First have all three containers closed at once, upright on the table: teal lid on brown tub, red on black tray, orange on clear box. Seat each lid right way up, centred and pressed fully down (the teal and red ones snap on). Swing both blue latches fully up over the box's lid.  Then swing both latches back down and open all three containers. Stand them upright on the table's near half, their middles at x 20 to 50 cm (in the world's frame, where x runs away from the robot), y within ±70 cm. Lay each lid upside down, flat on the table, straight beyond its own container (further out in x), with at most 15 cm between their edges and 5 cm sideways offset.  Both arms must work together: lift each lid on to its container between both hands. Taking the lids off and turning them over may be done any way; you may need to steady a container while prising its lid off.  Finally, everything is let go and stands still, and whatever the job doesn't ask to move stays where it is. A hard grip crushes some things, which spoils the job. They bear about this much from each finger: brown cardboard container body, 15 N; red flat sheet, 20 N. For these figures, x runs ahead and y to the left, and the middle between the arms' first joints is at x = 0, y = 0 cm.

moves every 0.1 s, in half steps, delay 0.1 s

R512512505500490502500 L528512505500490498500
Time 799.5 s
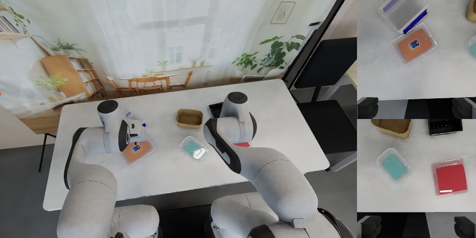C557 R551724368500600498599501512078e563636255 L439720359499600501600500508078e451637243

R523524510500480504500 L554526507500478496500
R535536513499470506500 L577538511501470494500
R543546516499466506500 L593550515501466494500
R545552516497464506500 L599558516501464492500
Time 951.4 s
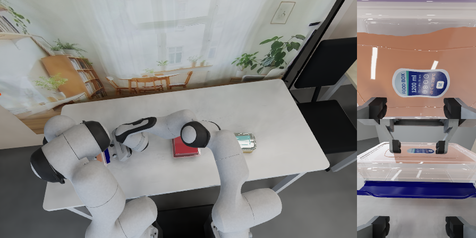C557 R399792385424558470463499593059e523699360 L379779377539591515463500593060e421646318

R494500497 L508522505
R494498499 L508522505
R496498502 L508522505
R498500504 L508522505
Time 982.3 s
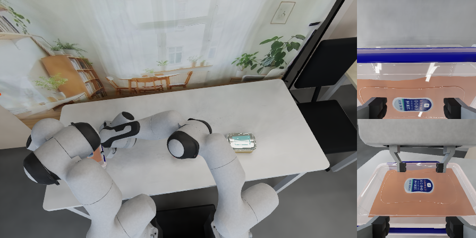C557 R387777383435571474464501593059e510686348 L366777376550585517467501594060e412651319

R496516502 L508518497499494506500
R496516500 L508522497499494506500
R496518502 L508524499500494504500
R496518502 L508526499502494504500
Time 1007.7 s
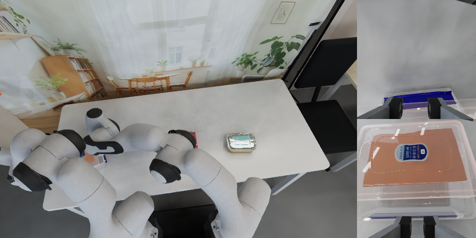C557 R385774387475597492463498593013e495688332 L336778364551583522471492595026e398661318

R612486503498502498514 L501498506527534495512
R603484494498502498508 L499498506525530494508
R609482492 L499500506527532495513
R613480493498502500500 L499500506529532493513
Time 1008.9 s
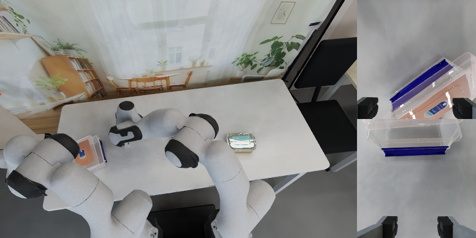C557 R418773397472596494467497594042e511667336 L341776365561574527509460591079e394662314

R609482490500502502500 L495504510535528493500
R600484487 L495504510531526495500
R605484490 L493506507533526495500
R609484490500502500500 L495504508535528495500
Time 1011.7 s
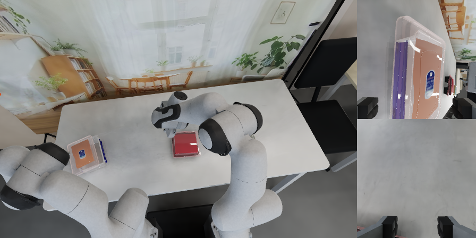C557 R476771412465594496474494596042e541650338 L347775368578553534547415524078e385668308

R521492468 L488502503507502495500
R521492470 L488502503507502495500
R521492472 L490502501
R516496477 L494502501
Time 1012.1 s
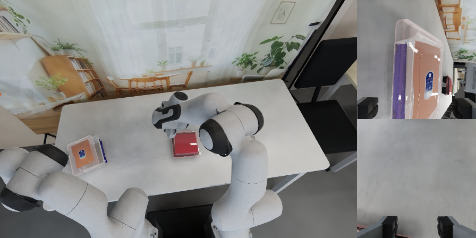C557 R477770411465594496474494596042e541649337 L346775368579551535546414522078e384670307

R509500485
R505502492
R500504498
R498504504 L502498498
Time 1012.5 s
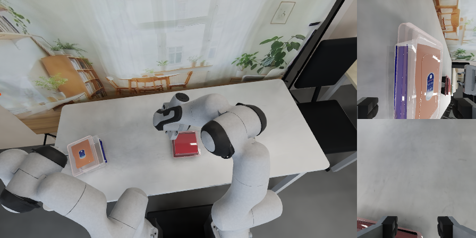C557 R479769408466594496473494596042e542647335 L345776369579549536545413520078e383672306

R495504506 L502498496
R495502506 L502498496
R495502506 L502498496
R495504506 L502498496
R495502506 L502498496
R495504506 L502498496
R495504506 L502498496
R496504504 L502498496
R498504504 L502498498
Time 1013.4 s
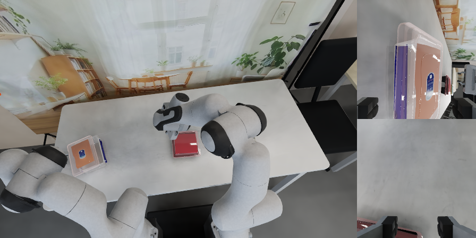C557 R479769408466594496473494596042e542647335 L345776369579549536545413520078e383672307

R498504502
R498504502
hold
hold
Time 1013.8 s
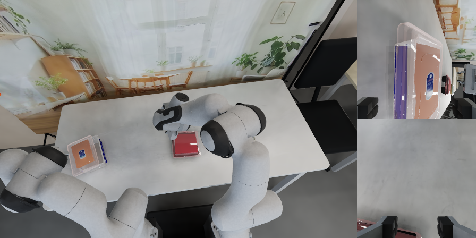C557 R479770408466594496473494596042e542647335 L345775369579549535545413520078e383672307

hold
hold
hold
hold
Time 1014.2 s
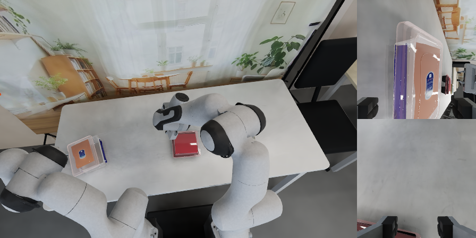C557 R479770408466594496474494596042e542647335 L345775368579549535545413520078e383671307

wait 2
L506508503
L512514505
L519518510
L523522514
L527518517
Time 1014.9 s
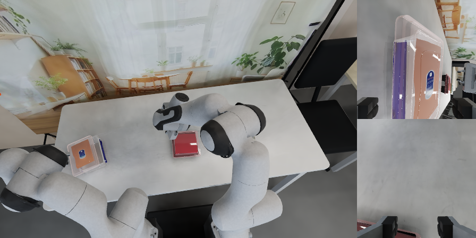C557 R479770408466594496474494596042e542647335 L347777368580549534544413521078e383671307

L524512518
L522506518
L515500515504496502500
L513498515504494502500
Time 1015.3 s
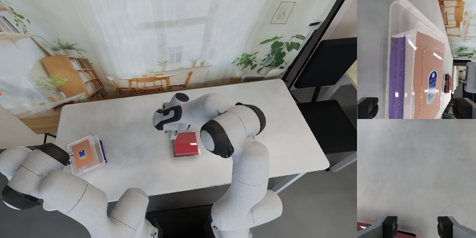C557 R479770408466594496473494596042e542647335 L351778370581550532545413521078e384671308

L512500517506494503500
L514500519506494503500
L516500522506494503500
L512500519506494503500
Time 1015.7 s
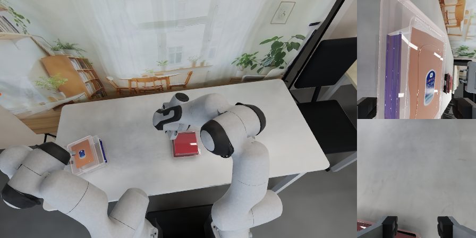C557 R479770408466594496473494596042e542647335 L353778370580550532545414522078e385669309

L506500517506494501500
L503500514506494501500
L499502514506494501500
L499502514506494501500
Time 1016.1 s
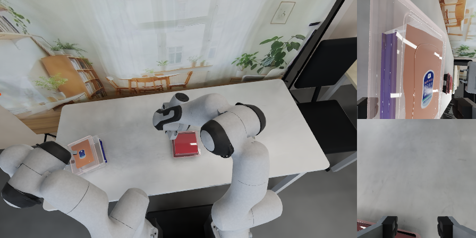C557 R479770408466594496473494596042e542647335 L355778371580550532546414522078e386668309

L499502514506494501500
L499502512506496501500
L499502508
hold
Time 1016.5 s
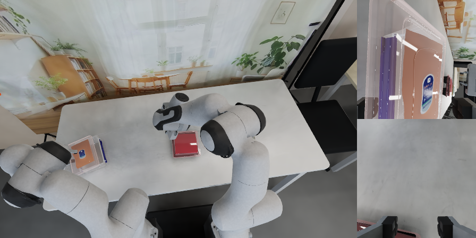C557 R479770408466594496473494596042e542647335 L355778372579550534545414522078e386668309

hold
L496500498
L498500498
L498502498
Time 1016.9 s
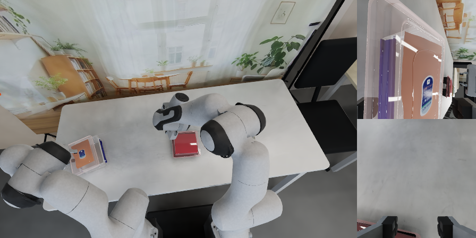C557 R479770408466594496473494596042e542647335 L354778372579550535545413521078e386668309

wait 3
L502494502
L502486502500500496500
L502476500503500494500
L504466500503500490500
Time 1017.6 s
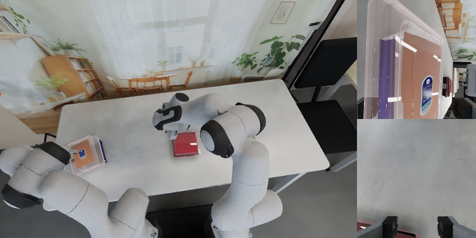C557 R479770408466594496473494596042e542647335 L354778372579550535545413520078e386668309

L502452498503500486500
L502442498506500484500
L500434498506500480500
L498428498506500478500
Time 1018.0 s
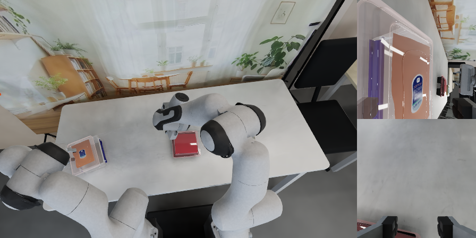C557 R479770408466594496473494596042e542647335 L355773373581544537541410517078e386667307

L496426500506500476500
L496426500506500474500
L496444502502500480460
L496464502499500486460
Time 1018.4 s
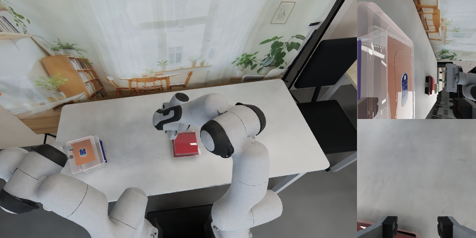C557 R479770408466594496473494596042e542647335 L356765372585534540532406512070e385666305

L496478502495502491460
L498484502495502493460
L496484502495502493481
L496486502495502493491
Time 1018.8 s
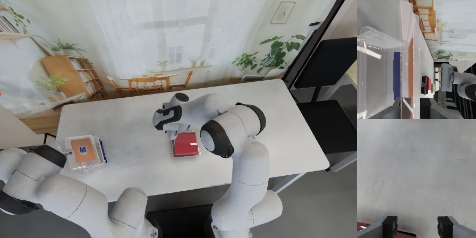C557 R479770408466594496473494596042e542647335 L356763372586532540530405511009e385666304

L496488502494502495492
L496494500496500498492
L496484500
L498474498
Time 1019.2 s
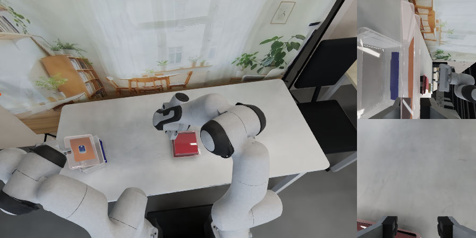C557 R479770408466594496473494596042e542647335 L355760373587531539528405513009e385666304

L500460498
L500450496
L502460496
L502472496
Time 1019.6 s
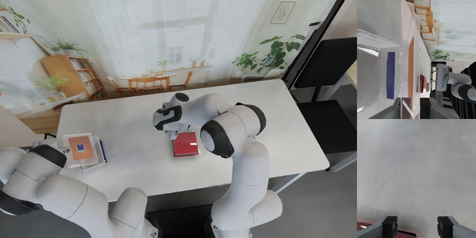C557 R479770408466594496473494596042e542647335 L355756373587530539528405513009e386665304

L504488496
L507496495
L507500495
L507500495
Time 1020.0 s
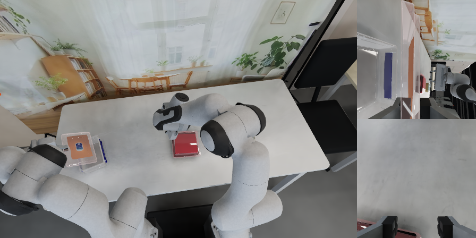C557 R479770408466594496473494596042e542647335 L354754373587531539528405513009e387663303

L507500495
L506498497
L506498497
L504496498
hold
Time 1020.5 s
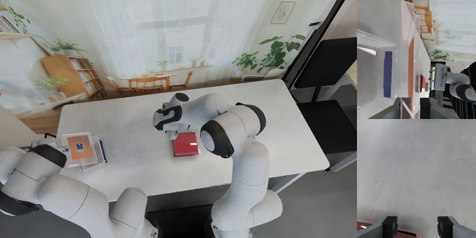C557 R479770408466594496473494596042e542647335 L355754372587531539527405513009e387663303

hold
hold
L498504502
L498506502
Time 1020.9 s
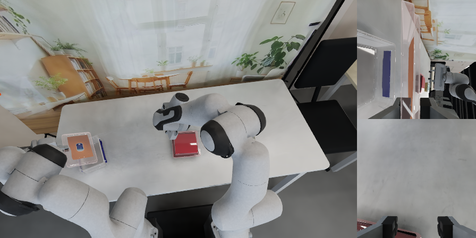C557 R479770408466594496473494596042e542647335 L355753372587531539527405513009e388662303

L498506502
L498506502
L498504502
L498504502
hold
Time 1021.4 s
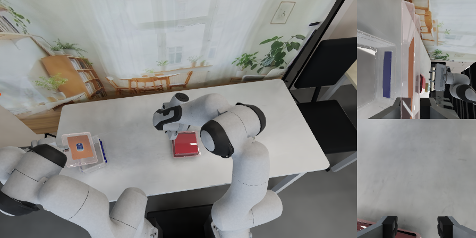C557 R479770408466594496473494596042e542647335 L355753372587531539528405513009e388662303

hold
L506478519497502514492
L511456537495500530492
L519444554492502543492
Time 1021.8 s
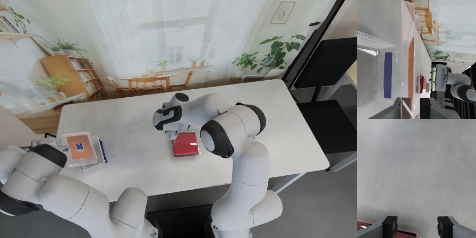C557 R479770408466594496473494596042e542647335 L355753373586533540530406513009e389661303

L528438563489502551492
L536444562485502555492
L537456554483502555492
L536466548481502554492
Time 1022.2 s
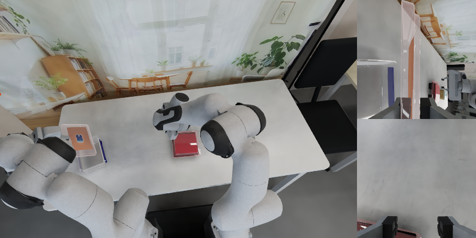C557 R479770408466594496473494596042e542647335 L356746384575553540552416515009e398653305

L532472543479502554492
L528474545479502554492
L528474547479502554492
L525476549481502554492
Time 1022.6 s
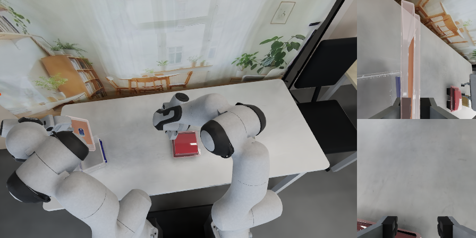C557 R479770408466594496473494596042e542647335 L360742392560572536571432518009e408646306

L525476551481500554492
L523480550481500554492
L523484550481500554492
L521490552481500554492
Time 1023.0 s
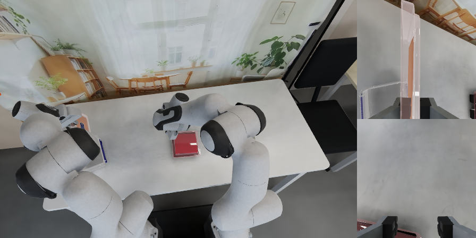C557 R479770408466594496473494596042e542647335 L363739402536589528588458522009e418642308

L521494554483500555492
L519500556483500555492
L517502556483500553492
L515506556483500553492
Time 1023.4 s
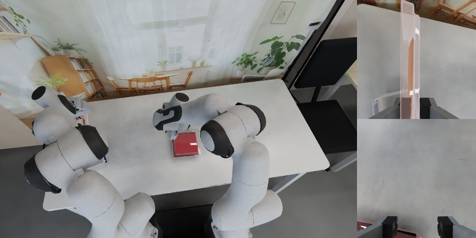C557 R479770408466594496473494596042e542647335 L367739411511597520596484522009e423641311

L510512559483500555492
L508520565483500555492
L505526571485498555492
L503532577485498555492
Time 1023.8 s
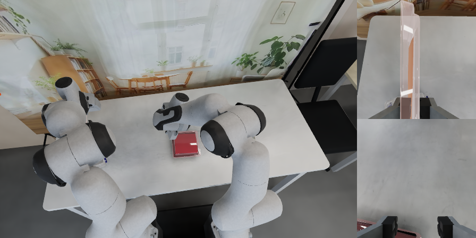C557 R479770408466594496473494596042e542647335 L371740417486598511597512520009e427642315

L500536582485498555492
L498546584485500557492
L498554584485498557492
L496566582483498555492
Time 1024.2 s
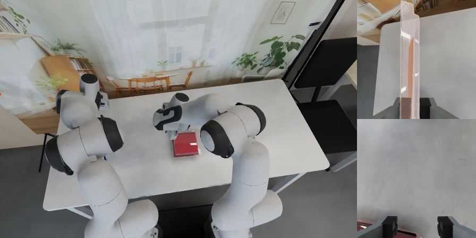C557 R479770408466594496473494596042e542647335 L375746426462592505592537515009e431647324

L494572580483496555492
L489560569487496547492
L486562565490496543492
L484566561492496543492
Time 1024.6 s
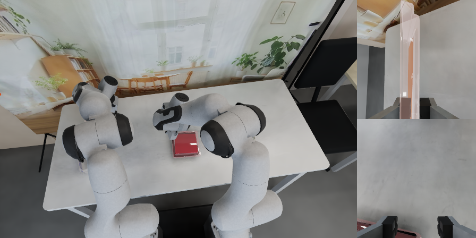C557 R479770408466594496473495596042e542647335 L378757433444583498582556510009e435656336

L484570561492496543492
L485574555492496539492
L487572551495498534492
L486562545497498528492
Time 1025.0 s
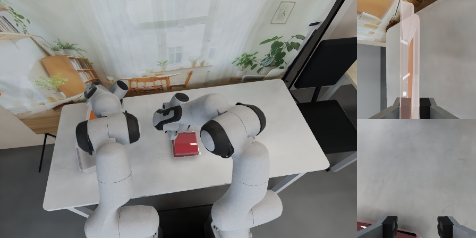C557 R479770408466594496473495596042e542647335 L378767438435575494575566507009e438665344

L482550538500498524492
L483530535502496522492
L483520531502496520492
L485514527502498518492
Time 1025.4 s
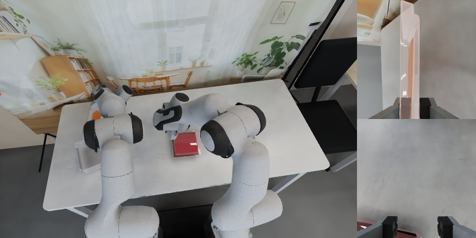C557 R479770408466594496473495596042e542647335 L378777440431572492571570505009e439674349

L486512525502498516492
L486510521504498516492
L486510521504498516492
L488514519503498514492
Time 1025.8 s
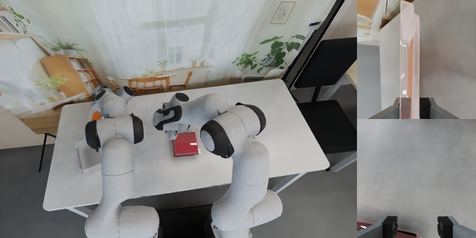C557 R479770408466594496473495596042e542647335 L378780441429570492570571505009e439677351

L490518517503498514492
L490518517503498514492
L491516515503498512492
L491514513501498512492
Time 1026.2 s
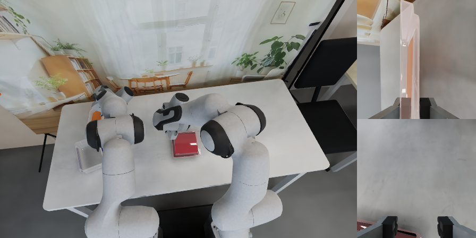C557 R479770408466594496473495596042e542647335 L378781442429570492569572506009e440678351

L491514513501500512492
L491514513501500512492
L491514513501500512492
L493512511501498510492
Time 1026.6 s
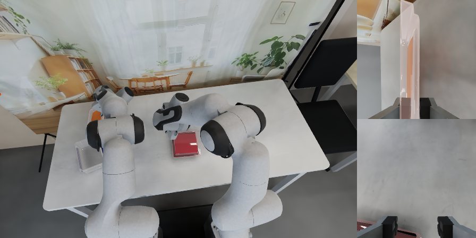C557 R479770408466594496473495596042e542647335 L377782442428569493568573506009e440679352

L493508509501498508492
L495506508501500506492
L495504506
hold
